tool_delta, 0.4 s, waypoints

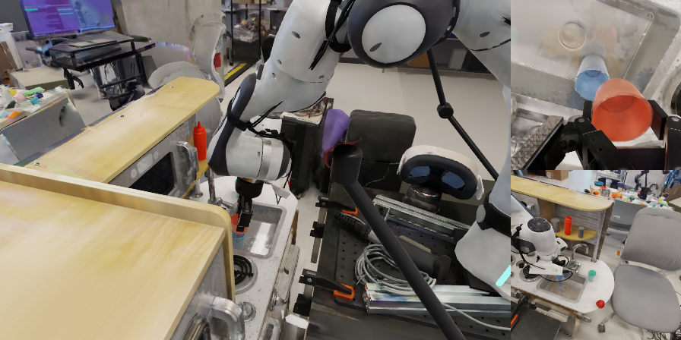R -43 615 722, -19 98 0, 5 1 -100, 57. Camera 747, 0 52 86, 100 0 0

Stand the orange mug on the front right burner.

R478622483503503522460
